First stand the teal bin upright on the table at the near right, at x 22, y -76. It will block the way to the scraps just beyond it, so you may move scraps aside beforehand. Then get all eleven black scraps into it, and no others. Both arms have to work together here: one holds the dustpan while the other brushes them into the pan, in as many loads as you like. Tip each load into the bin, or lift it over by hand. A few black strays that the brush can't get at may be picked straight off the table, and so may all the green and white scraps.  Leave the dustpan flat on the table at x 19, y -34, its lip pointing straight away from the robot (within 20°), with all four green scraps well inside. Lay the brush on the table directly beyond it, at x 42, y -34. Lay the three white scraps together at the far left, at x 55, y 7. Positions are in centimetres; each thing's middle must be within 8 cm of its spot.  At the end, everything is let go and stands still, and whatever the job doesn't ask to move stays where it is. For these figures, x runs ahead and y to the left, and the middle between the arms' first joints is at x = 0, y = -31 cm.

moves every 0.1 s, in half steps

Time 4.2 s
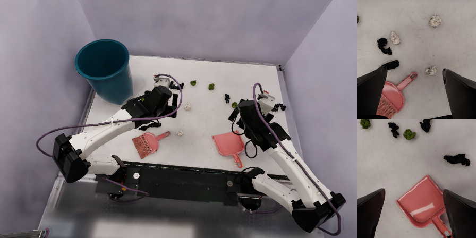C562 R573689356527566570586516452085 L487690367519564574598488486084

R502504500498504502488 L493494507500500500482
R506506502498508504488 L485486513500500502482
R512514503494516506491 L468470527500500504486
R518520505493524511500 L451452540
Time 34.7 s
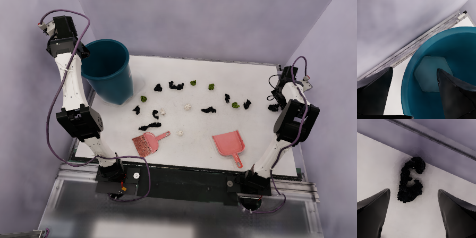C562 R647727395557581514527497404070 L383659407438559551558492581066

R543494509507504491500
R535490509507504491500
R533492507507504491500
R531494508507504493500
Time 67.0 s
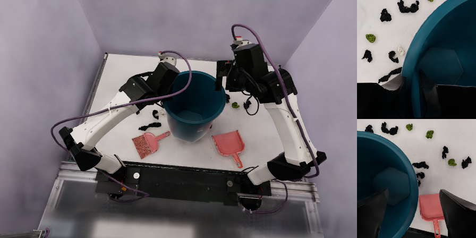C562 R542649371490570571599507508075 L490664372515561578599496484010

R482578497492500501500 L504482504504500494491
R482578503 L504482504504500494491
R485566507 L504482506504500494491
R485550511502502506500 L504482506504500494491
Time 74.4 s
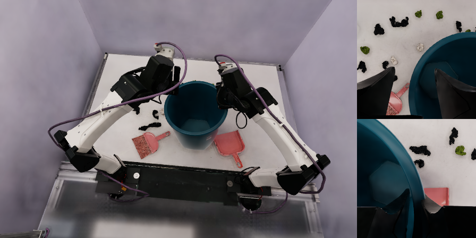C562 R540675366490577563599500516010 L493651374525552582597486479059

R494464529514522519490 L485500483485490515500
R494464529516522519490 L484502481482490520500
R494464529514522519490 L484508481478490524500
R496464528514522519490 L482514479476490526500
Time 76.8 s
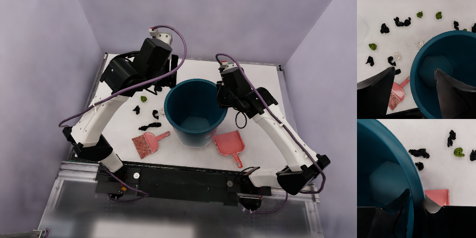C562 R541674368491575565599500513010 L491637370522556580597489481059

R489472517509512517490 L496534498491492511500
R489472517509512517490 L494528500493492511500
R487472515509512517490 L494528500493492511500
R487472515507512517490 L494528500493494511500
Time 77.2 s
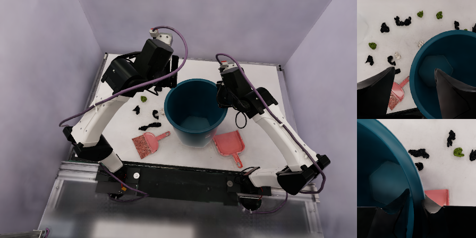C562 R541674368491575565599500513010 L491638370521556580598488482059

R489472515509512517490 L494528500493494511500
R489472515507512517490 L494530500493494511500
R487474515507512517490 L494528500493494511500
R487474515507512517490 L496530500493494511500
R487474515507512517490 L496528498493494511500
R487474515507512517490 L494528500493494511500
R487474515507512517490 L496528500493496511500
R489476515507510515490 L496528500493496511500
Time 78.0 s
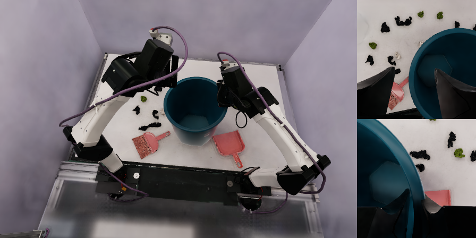C562 R540672369490574567599503511010 L490638370521556580598488482059

R491484513505508512490 L496528498493496511500
R493494509503506508490 L496528498493496511500
R496500504500504504490 L496528500493496511500
R496502504 L496528500493496511500
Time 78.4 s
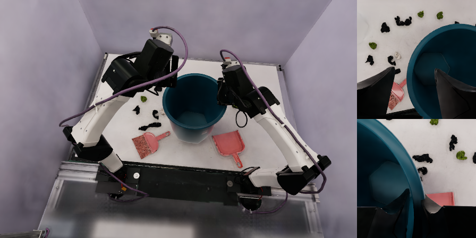C562 R539670370489572568599506509010 L490638370521556580598488482059

R498502504 L496528500493496511500
R498502504 L496528498493496511500
R498502504 L496528498493496511500
R496502504 L496528498493496511500
R496502504 L496526498493496511500
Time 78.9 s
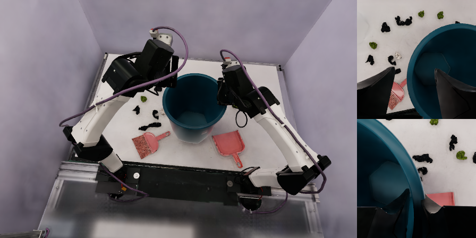C562 R539670370489572568599506509010 L490638370521556580598489483059

R496502504 L496526498493496511500
L496526498493496511500
L496524500493496509500
L496524500493496509500
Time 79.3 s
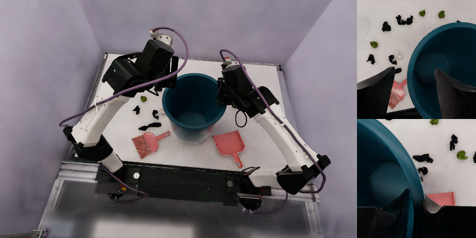C562 R539670370489573568599507508010 L490639370520556580598490483059

L498522500493498509500
L498518500494498506500
L498516500496498506500
L498512500496498504500
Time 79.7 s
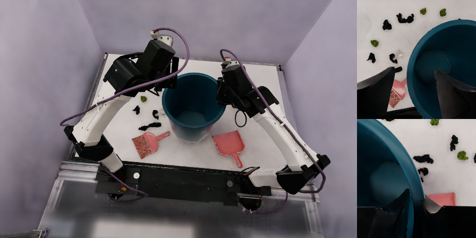C562 R539670370489572568599507508010 L490640370519558580598491484059

L498514500496498504500
R502496498 L498514500496498504500
R502492498 L498514500496498504500
R502482498 L498512500496498504500
R502474498 L498512500496498504500
R504468494 L498512500496498504500
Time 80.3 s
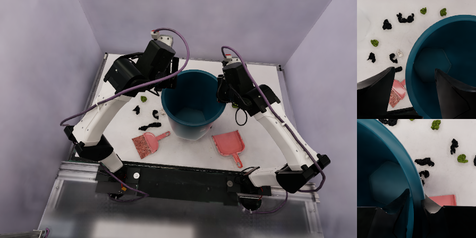C562 R538667371488571570599508508010 L490640370519558579598491484059

R507468489 L498510500496498504500
R519474488494504496490 L500510500
R531478487494506494490 L500510500
R557486489492514495490 L500506502
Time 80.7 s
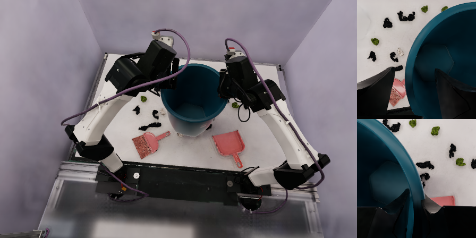C562 R539659372488569571599510507010 L490641370518559579598492484059

R580492494492520495490
R596496494492526495490
R602496494492528495490
R575496486492520497490
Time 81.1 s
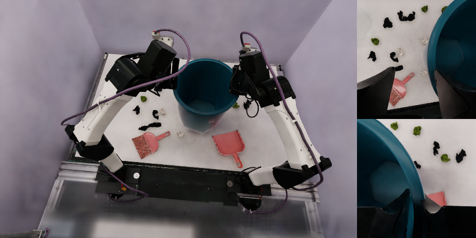C562 R553658375499571571599508493010 L490641370517559579598492484059

R575490482496520498490
R578490478496520498490
R564492477496516498490
R574490470496520498490 L500496498
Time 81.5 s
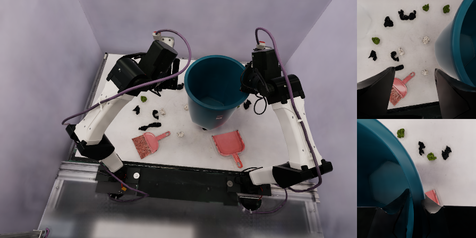C562 R565657376508572569598508480010 L490642370517560578599493485059

R575484464498520500490 L500494498
R587484461498524500490 L500502498500504500515
R599482456498528500490 L502512498500508502515
R596484452498528500490 L507536493497518508511
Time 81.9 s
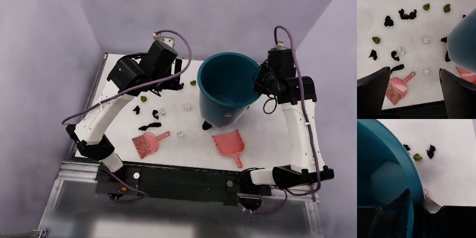C562 R577656375517571568594508468010 L490642370516560578599493485074

R588488451498526500490 L511554491493528511500
R582494445496524500490 L515562487493540511500
R576500442496524498490 L521562484493548509500
R550504452496514498490 L519538488498542502500
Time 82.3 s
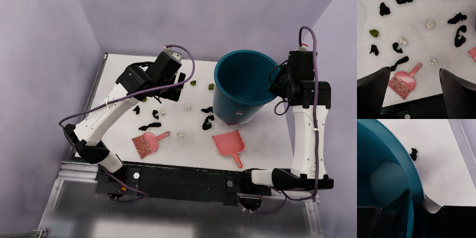C562 R594653370530570565586509451010 L491658367519570569595504470074

R546508450494514498490 L521540492498542502500
R552514448492516499490 L524546496496544502500
R545522456488512499490 L518538497496538502500
R548526450488516499490 L520548494494542504500
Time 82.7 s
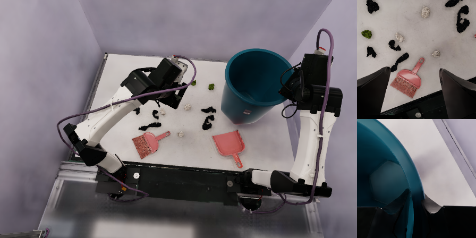C562 R604650365537568563580511441010 L493667365526575562589507455074

R546528446488516501490 L522554494494546504500
R534530451488512501490 L518546495496538502500
R542528442488514501490 L517554491494542504500
R541526440488516501490 L521554492494546504500
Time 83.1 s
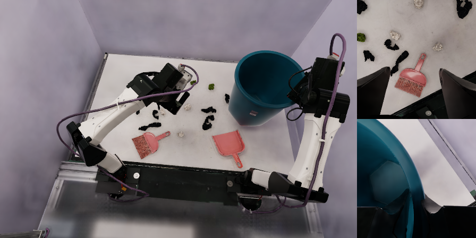C562 R611651360543569559574511433010 L495677363529580553580510440074

R530528449486512501490 L518544495496538502500
R534530443486514501490 L517554493492542505500
R533532441486514501490 L522564494491544507500
R526532448486510501490 L520558498492538505500
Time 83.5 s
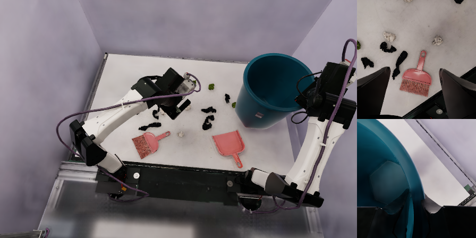C562 R619651354549569553566511425010 L496685361533583544568512427074

R529532439488514501490 L520574494489542509500
R527534438488514501490 L521580492487544509500
R520536448488510503490 L518564495490538505500
R524534444488514503490 L519574492487542507500
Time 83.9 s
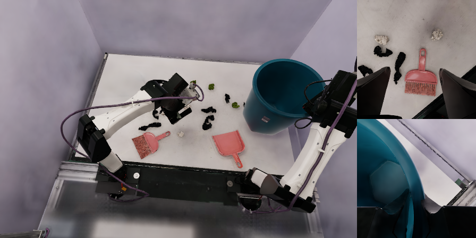C562 R625652346555569547557510418010 L497696359532588534554512417074

R523534442490516503490 L519578490487544509500
R516536451488512503490 L519562490488538505500
R520536444490514503490 L519576486487542507500
R519532442490514503490 L519580482485544509500
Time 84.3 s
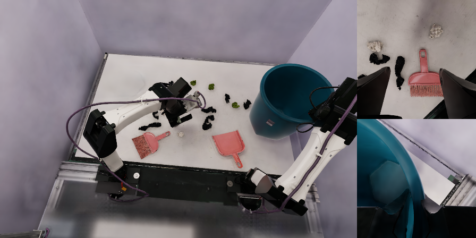C562 R630654338560569540547510413010 L499706359530592524540511409074

R514534453490510505490 L519564484486538505500
R516532449490514505490 L520576480486536505500
R512534447490514505490 L526580472486536503500
R506534455490510505490 L526566472488532501500
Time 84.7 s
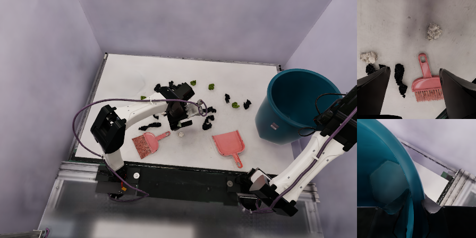C562 R635655330564569533537510408010 L500716357526595516527509404074

R507536443490514505490 L530574470490526499500
R507534441492516505490 L530576470492520497500
R509542437493516507490 L528580470494514494500
R509548439491516507490 L526580474493512493500
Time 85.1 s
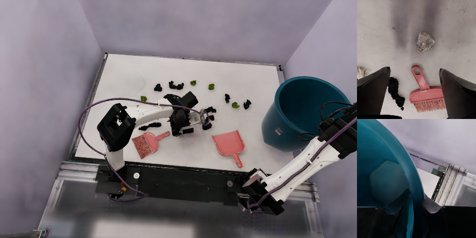C562 R638657319568569523524510403010 L502727354525596512519507402074

R503560462491506509490 L521568484493508493500
R499568482493500511490 L517554491495506490500
R498578496495494510490 L515536493495504490500
R496580504495492510490 L511526489495504490500
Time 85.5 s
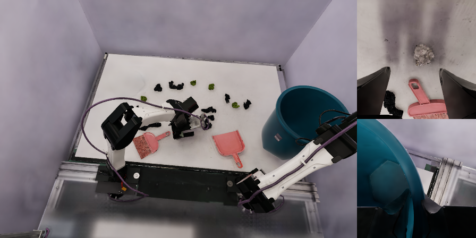C562 R639665314567572518517508402010 L503734354525596512518508402074

R496580506497490508490 L509518487493504493500
R497572508497490508490 L507514485494504494500
R497558508496490506490 L505512486492504495500
R498550506496490506490 L505512484492504497500
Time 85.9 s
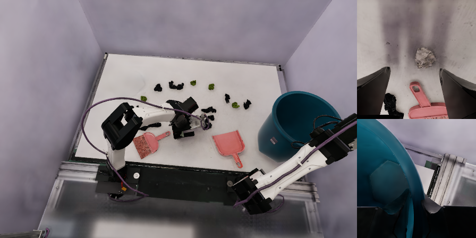C562 R639673315565574517518508402010 L504735354527595513519508402074

R496546506496490504490 L503512482492506497500
R494546506496490506490 L503512482492504497500
R492546505496490506490 L503510484492504497500
R492544505496490506490 L503510484492504497500
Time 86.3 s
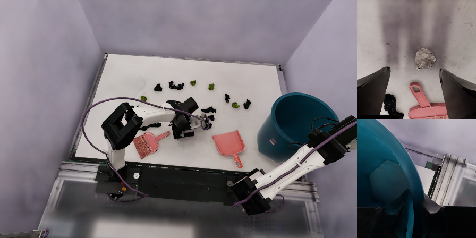C562 R639676315565574518518508402010 L504735354527596513519508402074

R492542505496492506490 L503510482492506497500
R492542503496492506490 L503510482492506497500
R492540503496492506490 L503510484492504497500
R490538503496492506490 L503510482492504497500
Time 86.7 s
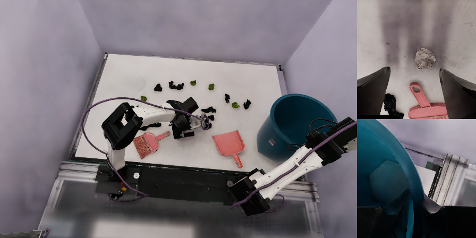C562 R640679315565573518518508402010 L504735354527596513519508402074

R490534501496492506490 L503510482492504497500
R490530501496492506490 L503510482492506497500
R490530501496492506490 L503510484492506497500
R490530501496492506491 L503510484492504497500
